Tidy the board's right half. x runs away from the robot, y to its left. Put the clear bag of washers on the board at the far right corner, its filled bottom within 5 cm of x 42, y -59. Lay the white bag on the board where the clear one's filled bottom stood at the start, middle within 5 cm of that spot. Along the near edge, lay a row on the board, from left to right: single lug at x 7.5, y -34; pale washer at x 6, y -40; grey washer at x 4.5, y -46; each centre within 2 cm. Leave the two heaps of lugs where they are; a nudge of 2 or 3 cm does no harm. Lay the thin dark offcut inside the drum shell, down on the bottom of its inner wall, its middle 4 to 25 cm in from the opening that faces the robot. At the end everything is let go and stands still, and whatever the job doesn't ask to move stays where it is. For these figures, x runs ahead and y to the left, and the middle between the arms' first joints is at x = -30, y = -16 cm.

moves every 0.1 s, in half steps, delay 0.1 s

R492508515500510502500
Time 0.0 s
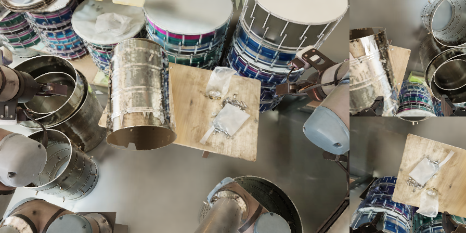C561 R589630344502587549400503500087 L407632344501587549400501500087

R482518530500522502500
R464536562498544504500
R449552590497564506500
R429568620495588507500
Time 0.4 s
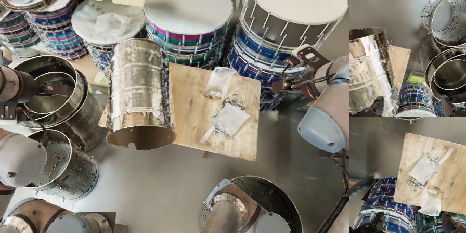C561 R587632347505588548400502508087 L407632344501587549400501500087

R414582645495604507500
R402590661497616510500
R394596674497624508500
R385600683497632508500
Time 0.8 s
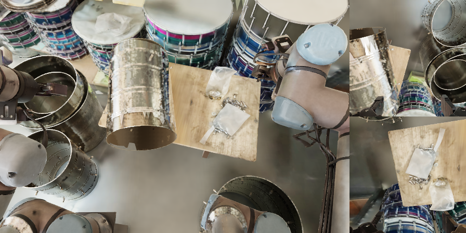C561 R579640362518590540410499543087 L407632344501587549400501500087

R380606691497636508500
R375612696495642507500
R371616700495644507500
R368620701495646509500
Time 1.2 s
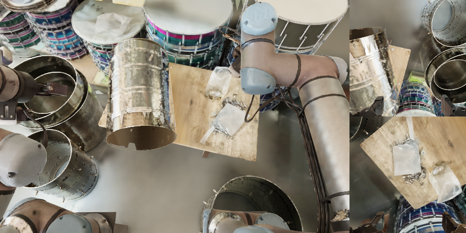C561 R568650381530592526439497580087 L407632344501587549400501500087

R368622703493648509500
R377636695493638507500
R389650684493628507500
R415658655496596503500
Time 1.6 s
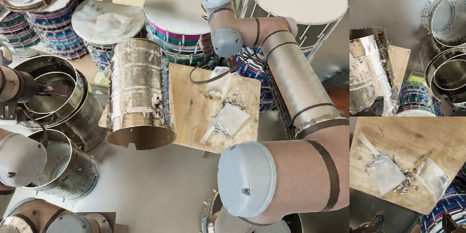C561 R555663403535594505489498599087 L407632344501587549400501500087

R440660624496564501500
R465638586498536500500
R481612560498518500500
R489576537500508500500
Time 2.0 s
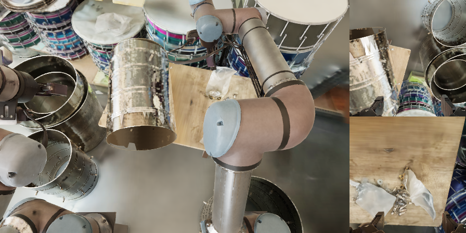C561 R546681419534594492522500598087 L407632344501587549400501500087

R495546524
R497526512
R497514508
R498508504
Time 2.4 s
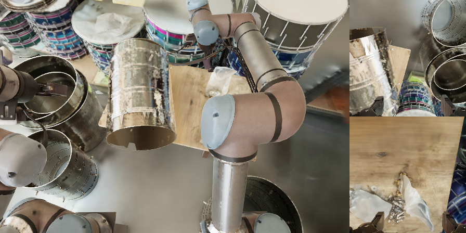C561 R545688422533594492524500597087 L407632344501587549400501500087

R498504502
hold
hold
hold
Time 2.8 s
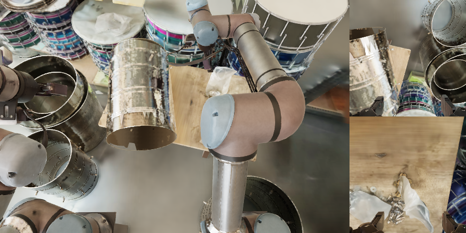C561 R545689423533594492524500597087 L407632344501587549400501500087

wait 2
R506514501
R510528501
R518558500
R526584499
R535604496
R541618493
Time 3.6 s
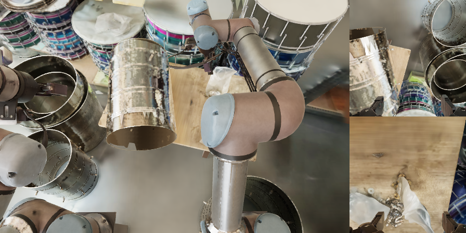C561 R547694423533594492524500597087 L407632344501587549400501500087

R546620489
R546620487
R540602489
R533584490
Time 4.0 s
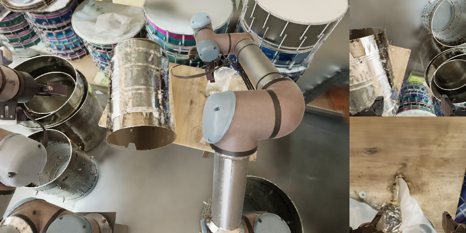C561 R551708422533594492524500597087 L407632344501587549400501500087

R523558493500502500460
R517538496500502500460
R510522497500502500460
R506514499
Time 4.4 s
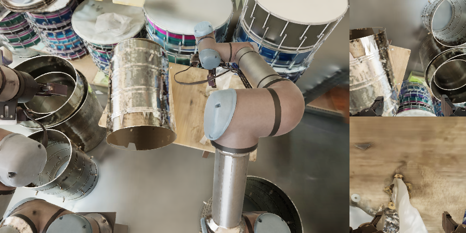C561 R554716421533594492525500597082 L407632344501587549400501500087

R504510499500500500460
R502508498500500500460
R502508498498500500460
R502508498498500500460
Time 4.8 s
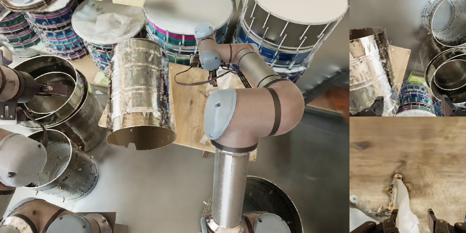C561 R555717421533594492525500597044 L407632344501587549400501500087

R502506498498500500460
R502504498500500500472
R502502498500500500486
R502502498500500500490
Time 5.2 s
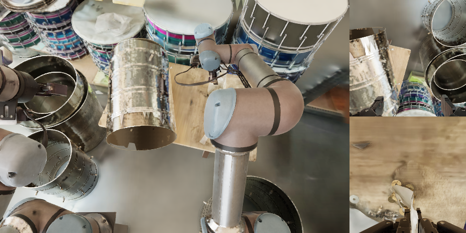C561 R555718421533594491525500597011 L407632344501587549400501500087

R502502498500500500490
R502500500500500500490
hold
hold
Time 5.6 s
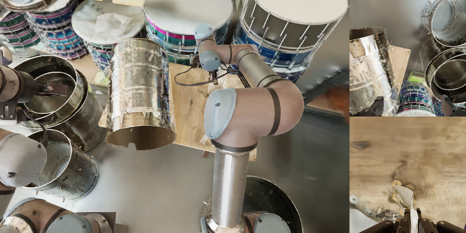C561 R555718421533594491525500597011 L407632344501587549400501500087

hold
R500482500
R500466500
R500426500
R500392500
R508364503500494500490
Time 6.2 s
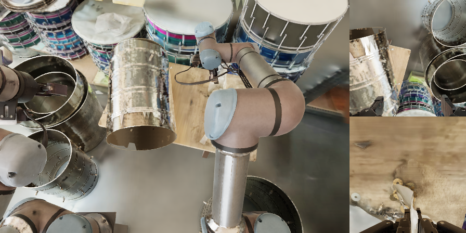C561 R555715421533594491525500597010 L407632344501587549400501500087

R516348504500490500490
R537362507500476500490
R557382509500464500490
R587418515500446500490
